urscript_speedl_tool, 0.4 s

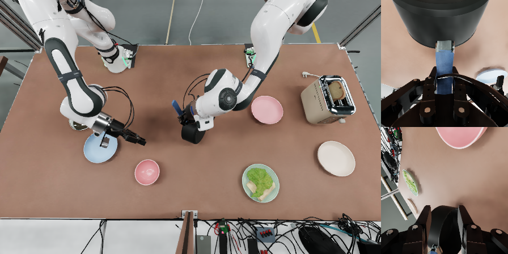R -251 762 194, 75 59 -29, -40 76 52, 36. L -55 727 321, -48 85 22, -44 -2 -90, 29. Camera 940, -1 94 33, 100 1 0

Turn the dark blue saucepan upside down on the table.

speedl(in_tool([0.119, 0.034, 0.009, -0.35, 0.58, 0.03]), a=5) # right
rq_move(152) # right
speedl(in_tool([-0.066, -0.049, 0.095, 0.15, 0.54, 0.39]), a=5) # left
rq_move(255) # left
